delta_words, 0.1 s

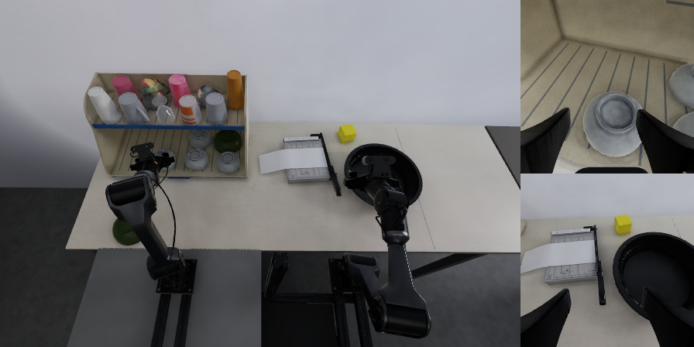R 351 736 444, 1 65 76, 100 0 -1, 80. L -415 905 622, -24 56 79, 96 2 27, 73. Camera 1017, 2 86 52, 100 -2 0

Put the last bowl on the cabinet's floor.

R right 0 tipaway 0 open 1 L left 9 up 9 near 38 tipaway 1 cw 1 tipleft 1 open 22
